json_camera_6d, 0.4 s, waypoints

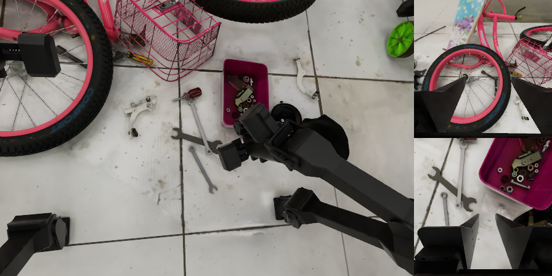R 96 17 679, -32 -4 95, 88 -37 28, 30. L -339 -165 414, -19 -58 79, 98 -2 22, 86. Camera 702, 21 -22 -95
{"right": {"position": [0.096, 0.017, 0.679], "rotation": [-0.344, -0.927, -0.150, 0.883, -0.374, 0.283], "gripper": 0.030}, "left": {"position": [-0.339, -0.165, 0.414], "rotation": [0.111, -0.811, -0.574, 0.976, -0.020, 0.216], "gripper": 0.086}}

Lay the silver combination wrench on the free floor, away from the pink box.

{"right": {"position": [0.068, -0.006, 0.656], "rotation": [-0.350, -0.934, -0.072, 0.891, -0.356, 0.282], "gripper": 0.030}, "left": {"position": [-0.339, -0.165, 0.414], "rotation": [0.110, -0.811, -0.575, 0.976, -0.021, 0.217], "gripper": 0.086}}
